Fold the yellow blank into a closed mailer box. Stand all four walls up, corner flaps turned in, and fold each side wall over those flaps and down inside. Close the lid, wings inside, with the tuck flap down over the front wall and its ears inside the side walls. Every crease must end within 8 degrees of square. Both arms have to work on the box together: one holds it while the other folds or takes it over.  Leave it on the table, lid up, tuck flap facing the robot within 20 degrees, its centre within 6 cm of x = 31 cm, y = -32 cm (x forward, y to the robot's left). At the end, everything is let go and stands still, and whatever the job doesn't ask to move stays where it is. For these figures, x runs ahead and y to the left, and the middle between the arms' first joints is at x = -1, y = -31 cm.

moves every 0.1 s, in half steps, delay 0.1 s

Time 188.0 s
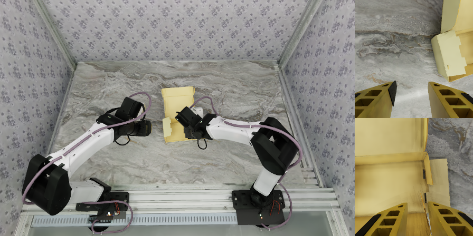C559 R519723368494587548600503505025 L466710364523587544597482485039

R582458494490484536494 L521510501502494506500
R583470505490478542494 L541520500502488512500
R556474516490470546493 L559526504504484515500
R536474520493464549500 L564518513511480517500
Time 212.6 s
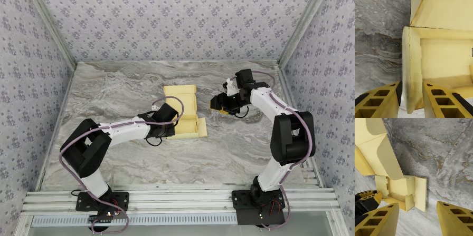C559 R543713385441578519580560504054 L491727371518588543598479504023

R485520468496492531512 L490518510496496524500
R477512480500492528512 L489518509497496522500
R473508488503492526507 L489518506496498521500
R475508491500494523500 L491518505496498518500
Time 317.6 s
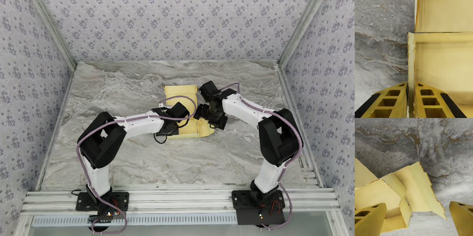C559 R536722377491597520593516466081 L490730373496591541600502506006

R517512525511446507500
R514510527515444509493
R511508527516444510495
R506506521512458508500
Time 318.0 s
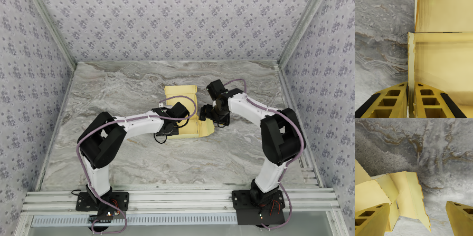C559 R541724380484597520598518491071 L490730373496591541600502506006

R500502516511472507500
R496502511508482507500
R498502507507488505500
R498514507505492503500
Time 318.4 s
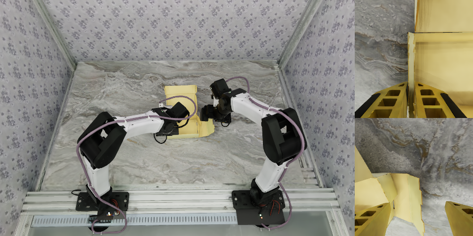C559 R541724381481596521598519502071 L490730373496591541600502506006

R499524506504494502500
R499530506
R497536505
R489532506500498500490
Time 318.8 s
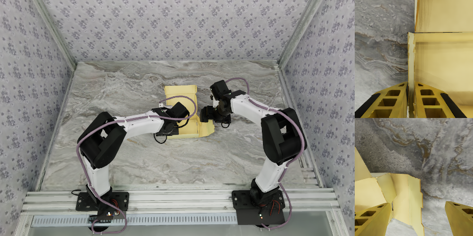C559 R540726381480596522598519504071 L490730373496591541600502506006

R482528504500498500490
R478524505499500498487
R471524502498500497492
R477524503498502497495
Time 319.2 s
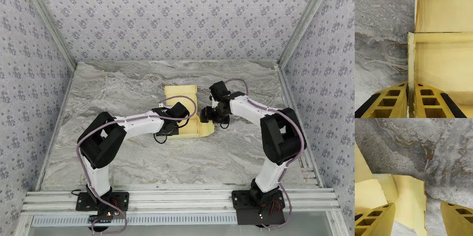C559 R539727381479595523598520505057 L490730373496591541600502506006

R481518508498502497490
R483512514500504497490
R481510515502504499494
R479510512500504497491
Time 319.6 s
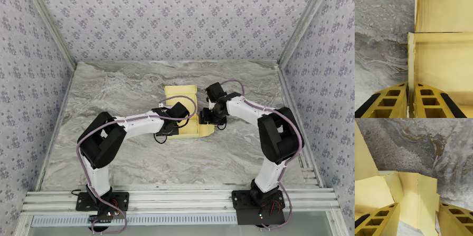C559 R536727380479595521598520506045 L490730373496591541600502506006

R477510513500504497491
R481510515500504497495
R488512514
R497514512
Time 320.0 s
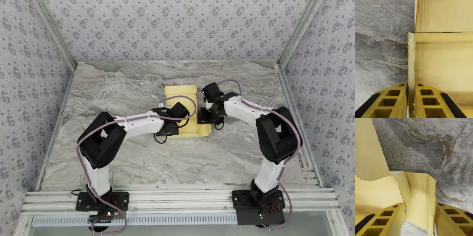C559 R533727380478595522598521506037 L490730373496591541600502506006

R497516512
R497514512
R497516512
R497512510
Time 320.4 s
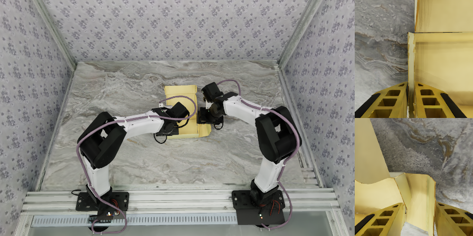C559 R533728381479595522598520505037 L490730373496591541600502506006

R499506506
R499502506
hold
hold
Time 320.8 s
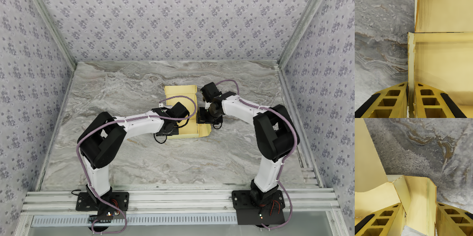C559 R533728382480596522598519504037 L490730373496591541600502506006

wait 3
R503496500
R504492499500502500500
R510490500500502500493
R516490500500502500493
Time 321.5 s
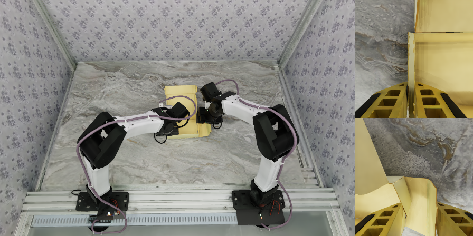C559 R532728382480596522598519504034 L490730373496591541600502506006

R523488500500502500489
R526488497500500500492
R525488496500500500495
R525490493
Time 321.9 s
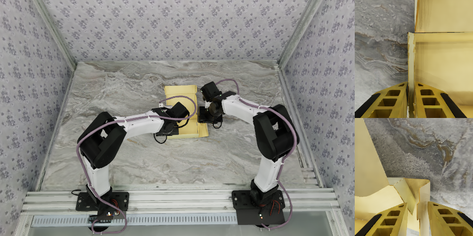C559 R533728383480595523598519504024 L490730373496591541600502506006

R520490489
R518490488
R517498489
R518504488
